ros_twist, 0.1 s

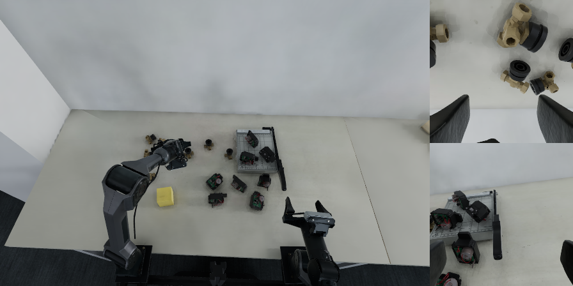R 179 -293 150, 96 0 -28, -4 -99 -13, 99. L 450 220 57, 56 28 -78, -31 95 12, 58. Camera -94 -2 937, 54 2 -84, 4 -100 0

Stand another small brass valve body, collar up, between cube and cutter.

right_twist: {linear: {x: 0.000, y: 0.000, z: 0.000}, angular: {x: 0.00, y: 0.00, z: 0.00}}
right_gripper: {position: 0.099}
left_twist: {linear: {x: 0.006, y: 0.036, z: -0.003}, angular: {x: 0.00, y: 0.09, z: -0.11}}
left_gripper: {position: 0.059}
